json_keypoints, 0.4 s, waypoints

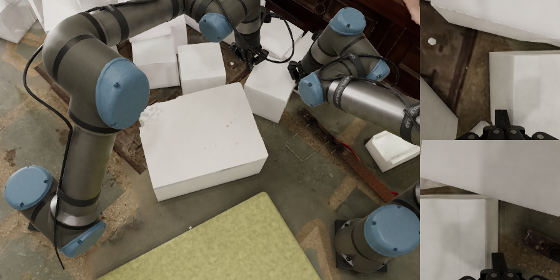R 453 -236 139, 6 16 -99, -32 -93 -17, 0. L 506 -79 141, -6 -17 -98, -33 -93 18, 0. Camera -253 -13 1106, 44 3 -90, 11 -99 2
{"right": {"points": [445.1, -255.4, 257.5, 455.8, -226.9, 141.0, 449.4, -245.6, 137.5]}, "left": {"points": [512.5, -58.2, 259.4, 502.5, -88.1, 143.1, 509.2, -69.2, 139.5]}}

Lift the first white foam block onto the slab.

{"right": {"points": [445.6, -254.9, 255.2, 456.2, -226.8, 138.6, 449.8, -245.5, 135.2]}, "left": {"points": [513.0, -58.9, 257.4, 502.9, -88.5, 141.1, 509.4, -69.8, 137.5]}}
